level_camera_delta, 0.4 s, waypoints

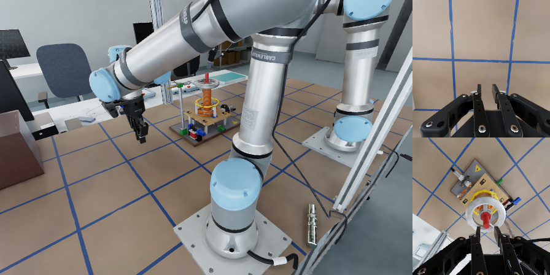R 13 237 1023, -26 97 3, -9 0 -100, 32. L -257 421 655, 0 100 0, -65 0 76, 27. Camera 579, -1 54 84, 100 1 0

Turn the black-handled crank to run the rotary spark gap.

R500488500500500500499 L500500500500500499501
